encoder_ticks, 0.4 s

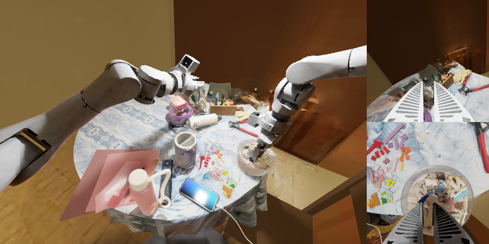R joints 65 -53 -138 -98 103 -61 -1, 456 -316 86, 0 -1 -100, 58 -81 0, 23. L joints 2 40 47 -122 -57 53 22, 678 -52 344, 79 -50 -36, -60 -73 -32, 23. Base. Camera 56 24 647, 75 -1 -66, -1 -100 1
2783,1446,480,929,3223,1350,2033,23,2073,2500,2587,662,1394,2655,2301,23,0,0,2048

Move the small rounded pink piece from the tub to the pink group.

2782,1451,478,933,3226,1360,2034,24,2073,2500,2587,662,1394,2655,2301,24,0,0,2048
